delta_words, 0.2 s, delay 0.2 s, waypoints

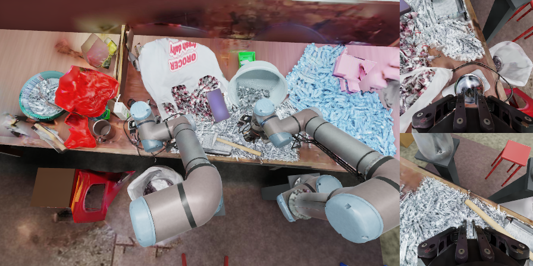R 273 1154 283, 8 98 -19, -92 0 -38, 15. L -230 1152 324, -1 100 0, -44 0 -90, 25. Camera 1208, 0 96 27, 100 0 0

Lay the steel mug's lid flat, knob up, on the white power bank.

R right 0 tipaway 0 L down 5 tipaway 0 close 24
